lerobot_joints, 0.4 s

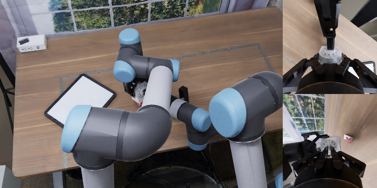R joints -162 -56 131 -233 -74 91, 500 127 151, 76 54 -36, -37 -10 -93, 9. L joints -201 -74 102 -113 -98 125, 539 152 138, -15 -10 -98, -58 82 0, 76. Camera -165 293 1238, 52 -11 -85, -20 -98 0
{"right_j1.pos": -161.6, "right_j2.pos": -56.5, "right_j3.pos": 131.5, "right_j4.pos": -233.0, "right_j5.pos": -74.4, "right_j6.pos": 90.9, "right_grip.pos": 10, "left_j1.pos": -200.8, "left_j2.pos": -73.7, "left_j3.pos": 102.1, "left_j4.pos": -112.7, "left_j5.pos": -98.3, "left_j6.pos": 124.5, "left_grip.pos": 90}

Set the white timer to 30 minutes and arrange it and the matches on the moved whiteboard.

{"right_j1.pos": -161.8, "right_j2.pos": -57.0, "right_j3.pos": 131.5, "right_j4.pos": -232.7, "right_j5.pos": -74.2, "right_j6.pos": 149.0, "right_grip.pos": 0, "left_j1.pos": -200.7, "left_j2.pos": -73.7, "left_j3.pos": 102.1, "left_j4.pos": -112.6, "left_j5.pos": -98.3, "left_j6.pos": 124.5, "left_grip.pos": 43}
